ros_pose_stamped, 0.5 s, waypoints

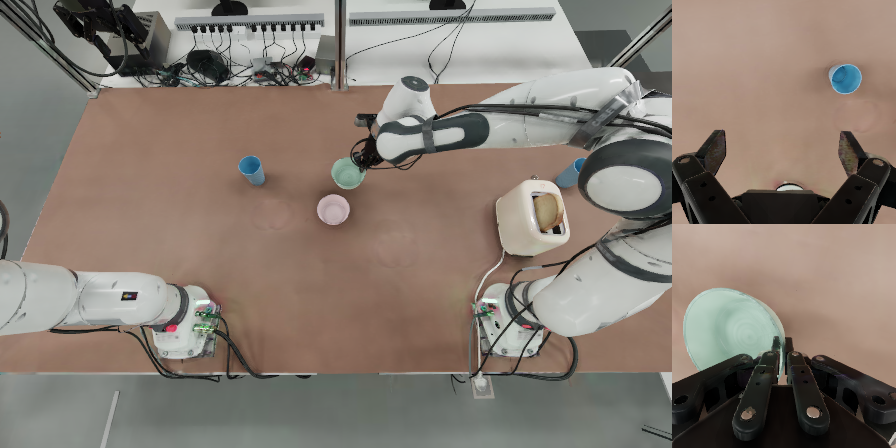R 456 -72 130, -7 27 -96, 26 -93 -28, 4. L 526 501 504, 2 3 -100, -7 -100 -3, 85. Camera -52 19 932, 35 1 -94, 0 -100 -1
right_pose: {position: {x: 0.4555, y: -0.0720, z: 0.1302}, orientation: {x: -0.981, y: -0.134, z: 0.016, w: 0.138}}
right_gripper: {position: 0.0038}
left_pose: {position: {x: 0.5257, y: 0.5008, z: 0.5043}, orientation: {x: -0.999, y: 0.033, z: -0.008, w: 0.015}}
left_gripper: {position: 0.0846}

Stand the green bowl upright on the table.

right_pose: {position: {x: 0.5137, y: -0.0641, z: 0.0767}, orientation: {x: -0.981, y: -0.137, z: 0.019, w: 0.137}}
right_gripper: {position: 0.0000}
